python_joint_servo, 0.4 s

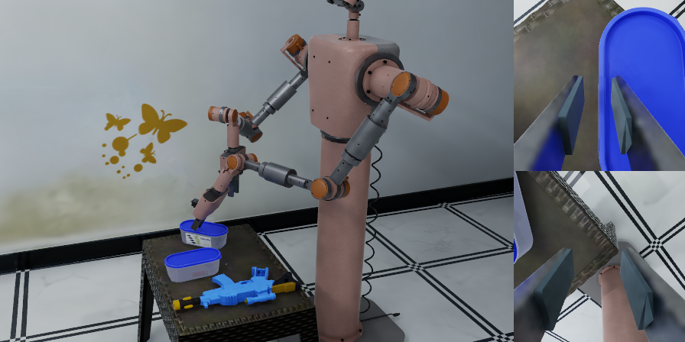R joints 133 -78 -130 -94 38 119 91, 358 -195 143, 1 -1 -100, -69 -72 1, 35. L joints -116 -107 153 -64 -4 63 -22, 530 -72 87, 37 -34 -86, -68 -73 -1, 20. Camera 934 1684 941, -32 -88 -34, -94 34 0
right.servo_j([2.323, -1.366, -2.275, -1.644, 0.669, 2.076, 1.584])
right.gripper.move(0.035)
left.servo_j([-2.018, -1.863, 2.665, -1.126, -0.068, 1.098, -0.392])
left.gripper.move(0.020)

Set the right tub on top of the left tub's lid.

left.servo_j([-2.008, -1.868, 2.665, -1.082, -0.058, 1.056, -0.394])
left.gripper.move(0.015)
